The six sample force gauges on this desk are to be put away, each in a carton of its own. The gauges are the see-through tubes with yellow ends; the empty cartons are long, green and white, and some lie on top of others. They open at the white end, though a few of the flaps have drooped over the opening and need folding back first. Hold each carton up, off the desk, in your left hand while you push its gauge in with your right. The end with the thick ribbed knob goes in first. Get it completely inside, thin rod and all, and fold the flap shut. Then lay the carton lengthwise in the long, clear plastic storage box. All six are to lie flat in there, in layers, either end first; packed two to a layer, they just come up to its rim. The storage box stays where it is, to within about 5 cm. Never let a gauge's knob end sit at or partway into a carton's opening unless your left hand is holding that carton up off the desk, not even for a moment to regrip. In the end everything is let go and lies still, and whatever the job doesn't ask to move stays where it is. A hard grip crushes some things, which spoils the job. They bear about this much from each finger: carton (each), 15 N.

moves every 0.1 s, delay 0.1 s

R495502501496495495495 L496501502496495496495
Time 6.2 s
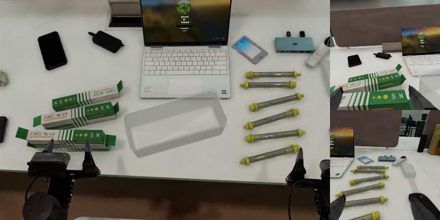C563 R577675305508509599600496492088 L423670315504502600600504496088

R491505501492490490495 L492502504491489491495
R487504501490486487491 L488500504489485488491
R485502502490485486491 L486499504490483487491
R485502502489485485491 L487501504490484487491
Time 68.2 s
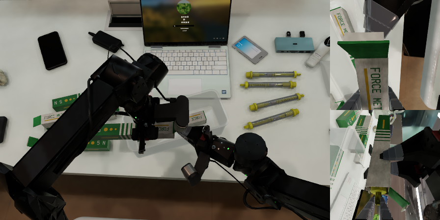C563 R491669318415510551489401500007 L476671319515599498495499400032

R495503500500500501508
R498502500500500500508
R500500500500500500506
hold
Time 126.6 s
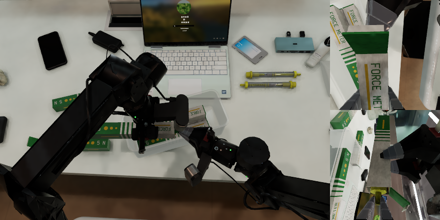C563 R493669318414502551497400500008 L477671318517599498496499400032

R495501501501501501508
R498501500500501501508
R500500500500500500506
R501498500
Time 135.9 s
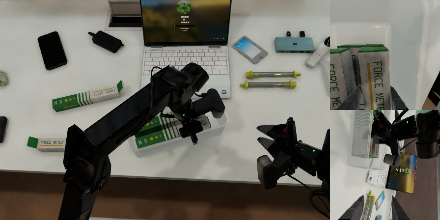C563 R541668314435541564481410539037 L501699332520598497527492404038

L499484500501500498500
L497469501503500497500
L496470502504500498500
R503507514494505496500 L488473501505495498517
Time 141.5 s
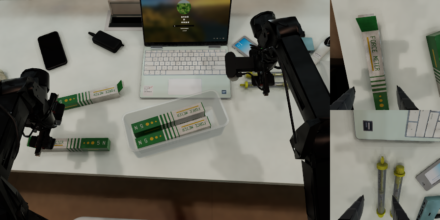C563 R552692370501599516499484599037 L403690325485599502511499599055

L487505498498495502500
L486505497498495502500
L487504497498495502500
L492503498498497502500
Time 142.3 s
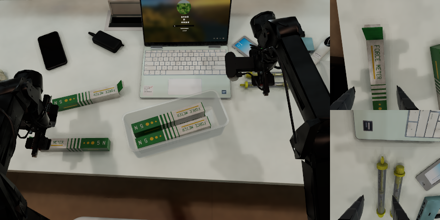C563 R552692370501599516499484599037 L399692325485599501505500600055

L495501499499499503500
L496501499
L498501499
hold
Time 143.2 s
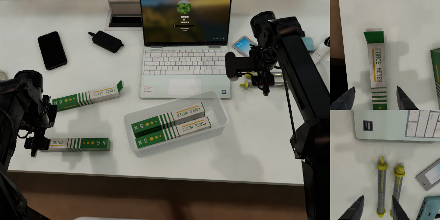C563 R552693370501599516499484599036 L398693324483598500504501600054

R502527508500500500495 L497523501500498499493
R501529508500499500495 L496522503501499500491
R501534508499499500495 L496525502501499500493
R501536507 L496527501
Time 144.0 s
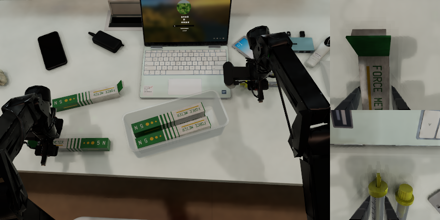C563 R553710374501599516500484599017 L396709324483598499501502600038

R499506499499499500490 L500500500500501499491
R499506500499499500490 L500500500500500499491
R499506499 L500500500500500499491
R500506499 L500500500500500500495
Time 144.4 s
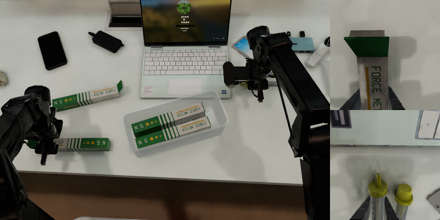C563 R553710374501599517500483599017 L396709324483599499502501600032

R500505499 L500500500500500500495
R500489497 L501487500500500499495
R500473495 L501475500500500498506
R501457482502500499490 L501461500501500495500
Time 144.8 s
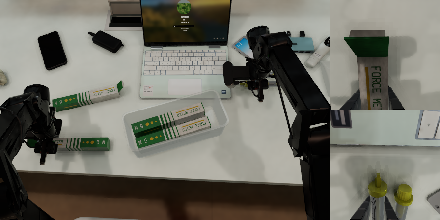C563 R553709374501599516499484599017 L396707324483599499501502600032

R502448471505500499490 L502454498500500492500
R503445464508500499490 L503452497500501490500
R502448463510500499490 L504453496499501490500
R503457466509501498490 L504463496499501492500
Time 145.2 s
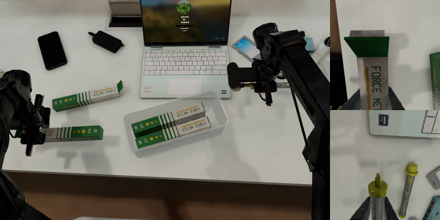C563 R553693361502598519498481598017 L396690325492600500501500600032

R503463472508501498490 L504474496499501494500
R503467475508501499490 L504481496498501494500
R504467474507501499490 L503489498498521496500
R504466474507502499490 L502496498499541498500
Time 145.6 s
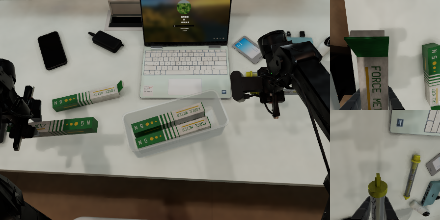C563 R554680348504596527497473596017 L396680325500600499508501600032

R503476482505502499490 L502500499500536499500
R503487491503523507490 L502499500500541499500
R502495497503545515490 L501499500500550499500
R502495499504558519490 L501499500500559499500
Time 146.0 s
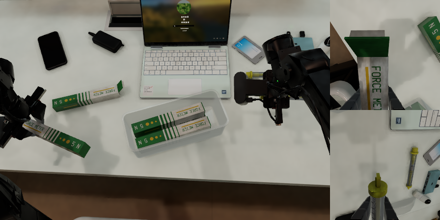C563 R554675344505595530513470595017 L396680324500600499552501586032

R502494500504562521490 L501499500500562500500
R502492501504563521490 L501499501500562500500
R501492501504563521490 L502499501500562500500
R501493501504563521490 L501499501500562500500
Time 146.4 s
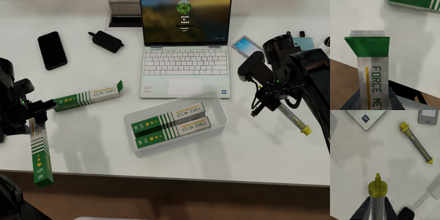C563 R554675343505595529578478558017 L396680324501600499596500529032

R501495500504563521490 L501499501500563500500
R502495501504564521490 L501499500500563499500
R502495501504564522490 L501499500500563499500
R502494501504556519490 L517498500501545499500
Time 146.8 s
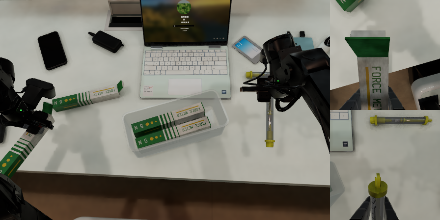C563 R553675343504595529599500486017 L395680325500600498589499454032

R501494501504549517490 L532496499502528498500
R501494501504544515490 L540494499502517497500
R499493498507530512490 L540494499502513496500
R496491495511516510490 L541495498502512496500
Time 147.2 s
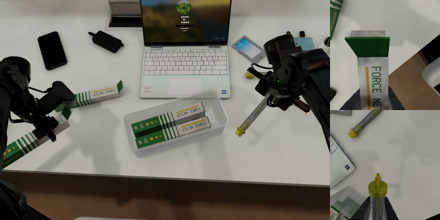C563 R554676343503595530570519431017 L408679324502600499565498424032

R494489495514508508490 L542495497502512496500
R494490499512505506490 L530496498501508497500
R495491499512505505490 L529496498501508497500
R494491497513505506490 L533495498501509497500
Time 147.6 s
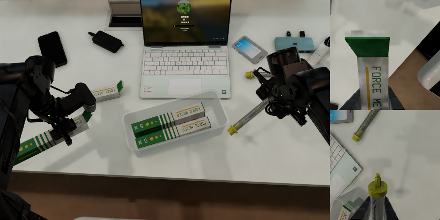C563 R552676340499591541564532430017 L419677323504600500554498416032

R494489496515505507490 L542494497501512496500
R497489500512505505490 L530496498501508496500
R497490500512505505490 L529495498502507497500
R496490498513505506490 L533494498502509497500
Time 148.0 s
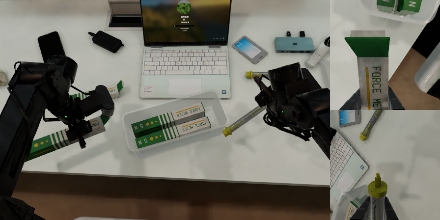C563 R550675337496586551559543431017 L431677322507600500543497410032

R495489497515506506490 L541493498502512496500
R496488501512505505490 L529495499501507496500
R497489500512505505490 L530496499500507497500
R496490498513506506490 L534496498501509497500
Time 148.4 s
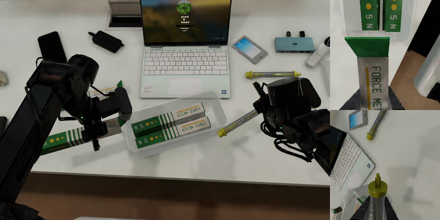C563 R548675335493579561553554435017 L442675322509600500531498405032

R495489496515506507490 L542495497501512496500
R497488500512505506490 L529496499501507497500
R497487500512505506490 L529496499500507497500
R496488499514506506490 L534495498501509496500
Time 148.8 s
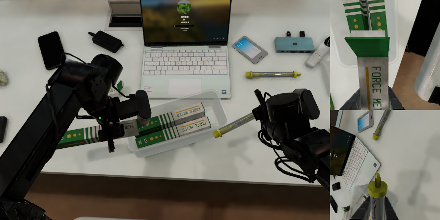C563 R546675332491570571545566440017 L455674321511599500518498402032

R495488496515506507490 L542495497501512496500
R498488500512505506490 L530496497500508496500
R497487500513506506490 L529497497500508497500
R496488497515507507490 L534495497500509497500
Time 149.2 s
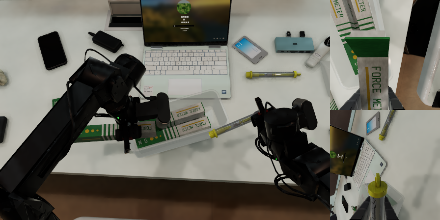C563 R544675330491562578540574446017 L466673320514599500506499400032

R495487495516507508490 L539495496500511497500
R495485495518508510490 L523497497500507497500
R493484493521509512490 L509498498500502498500
R493484491522509513490 L502498499
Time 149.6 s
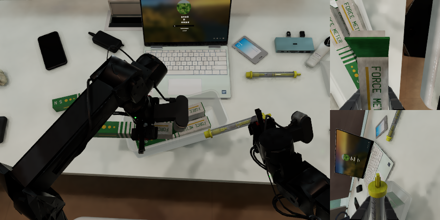C563 R541675326492547588531585457017 L476672319515599499496499400032

R493483491523510514490 L503498499
R497483496517508510490 L503499499
R498483497515507510490 L502498499
R498485495515507510490 L502498499
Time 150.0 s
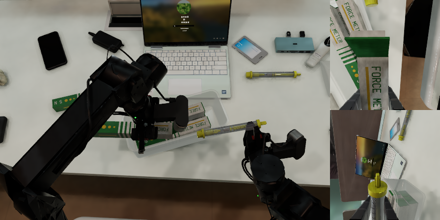C563 R538674322495527596519595474017 L476672319516599499496499400032

R497488494514506510490 L502499499
R499487497510505508490
R499487497509504507490
R499490496510505506490
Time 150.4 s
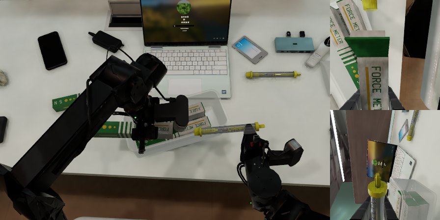C563 R536672320497515599511598485017 L477672319516599499496499400032

R499490495511505507490
R499488495511505508490
R499488496510504507490
R501490498507503505490
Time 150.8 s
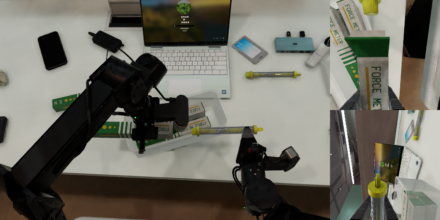C563 R534672319501505600506600495017 L477672319517599499496499400032

R502491499504502503490
R502493500502502502490
R502494500
R502494500
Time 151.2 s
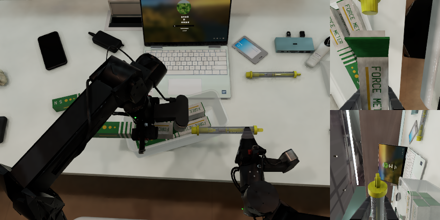C563 R534671318502502600505600498017 L477672319517599499496499400032

R501495500
R500496500
R500497501
R500497500
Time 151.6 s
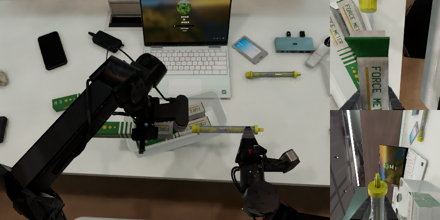C563 R534670318503501600504600499017 L477672319517599499496499400032

R500498500
hold
hold
hold
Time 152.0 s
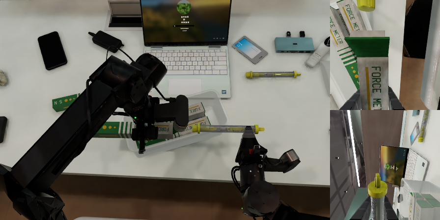C563 R535670318504500600503600499017 L477672319517599499496499400032

hold
R491502497500500501490
R481503494
R479503495500501502490
R482502497
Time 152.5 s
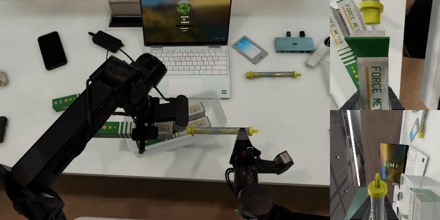C563 R530670317503500600503600499017 L477672319517599499496499400032

R485501498
R486501499
R487501500
R487501500
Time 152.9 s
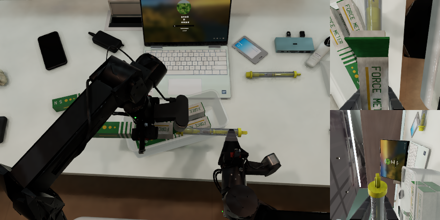C563 R524670317505500600501600500017 L477672319517599499496499400032

R487501500
R486501500
R479501500
R472501501
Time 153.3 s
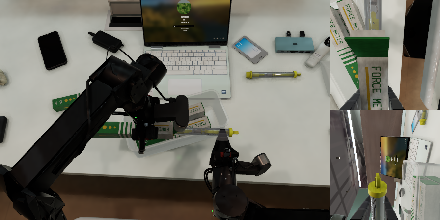C563 R518670317505500600501600500017 L477672319517599499496499400032

R466502501
R464502500
R468503500
R469503500
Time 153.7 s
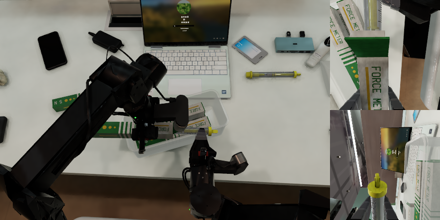C563 R505670318504500600500600500017 L477672319517599499496499400032

R469503501
R475503500
R489503500499500498515
R498503500499500498515
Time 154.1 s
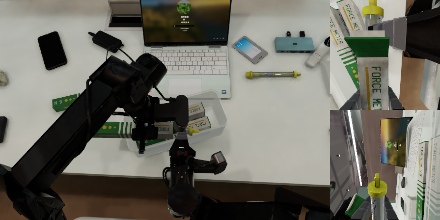C563 R494670318505500600500600500019 L477672319517599499496499400032

R500502500500500499512
hold
hold
R500503500
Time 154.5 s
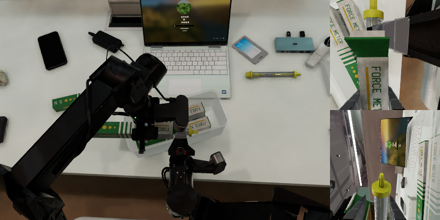C563 R494670318505500600500600500031 L477672319517599499496499400032

R500503500
R507504499499496499500
R514505498500491499500
R510501497500484500500
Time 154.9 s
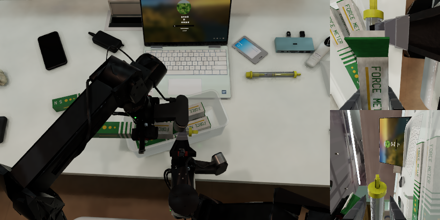C563 R496672318501500600503600499031 L477672319517599499496499400032

R504498497501480502500
R500496497501477502500
R499498496500477502500
R499497496500477502500
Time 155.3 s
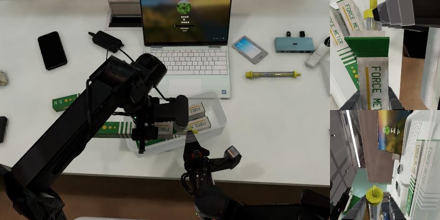C563 R499672316474501597504600500031 L477672319517599499496499400032

R499498495500476502500
R500498494500476501500
R499497493500476501500
R499498493500476501500
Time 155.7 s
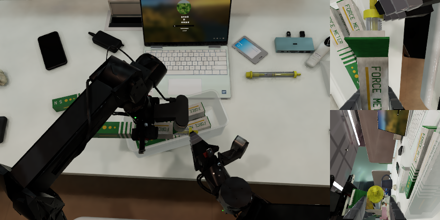C563 R500672315451501587503600500031 L477672319517599499496499400032

R499499493500476501500
R500499492500476501500
R500498491500476501500
R500498491500476501500
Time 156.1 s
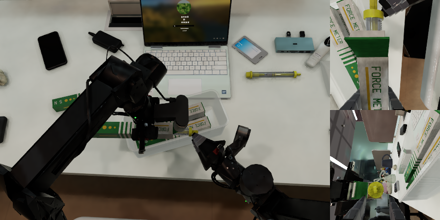C563 R502672314429502570502600500031 L477672319517599499496499400032

R500499491500476501500
R499499493500484501500
R498498495501492501500
R499496497
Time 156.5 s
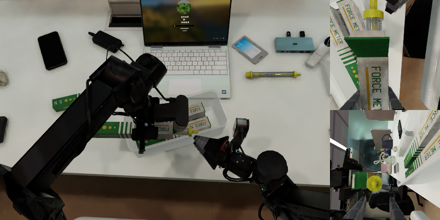C563 R502673312414502551502600500031 L477672319517599499496499400032

R499496499
R500496500
R500496500
R500497500
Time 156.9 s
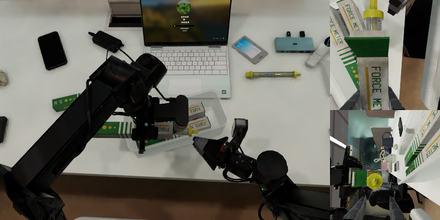C563 R502672312414501551502600500031 L477672319517599499496499400032

R500498500
hold
hold
R501497512
R502495524
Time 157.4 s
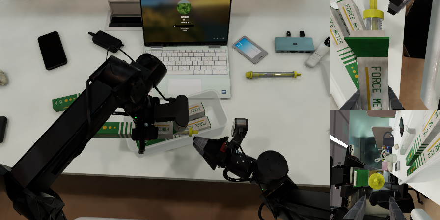C563 R502672312414500551501600501031 L477672319517599499496499400032

R502498518499500500474
R501503505498499499474
R499504499498499499486
R500503500
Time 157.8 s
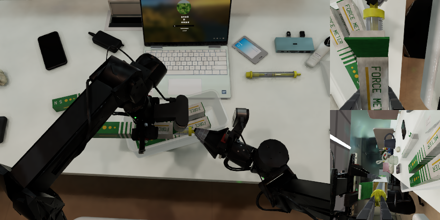C563 R503670318414499551500600502008 L477672319517599499496499400032

R500503500
R500502500
R497499500
R494495500
R487496500
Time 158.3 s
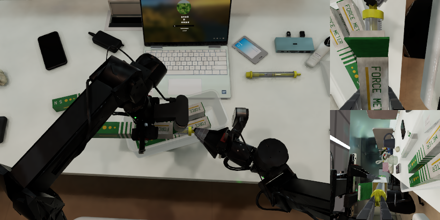C563 R502670318414500551501600501008 L477672319517599499496499400032

R482496501
R479498502
R480499502
R484500502
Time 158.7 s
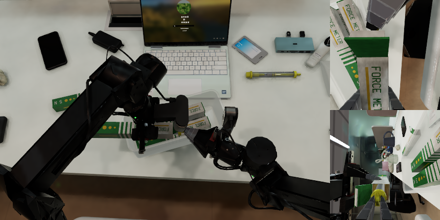C563 R495669318413501550501600500008 L477672319517599499496499400032

R488501502
R491502502
R492502501
R495501501501501500508
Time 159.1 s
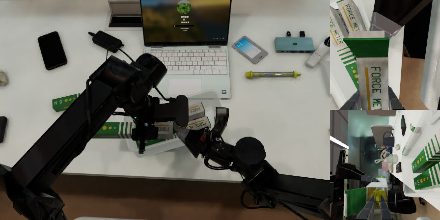C563 R491670319413501550501600500008 L477672319517599499496499400032

R498500500501501500508
R500500501501501500506
hold
hold
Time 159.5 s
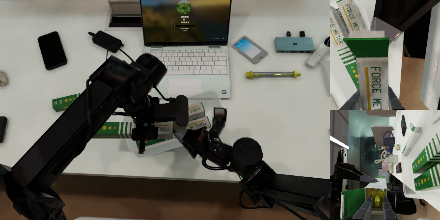C563 R490671319414501550501600500014 L476672319517599499496499400032

hold
R509498500
R518499500
R519498500
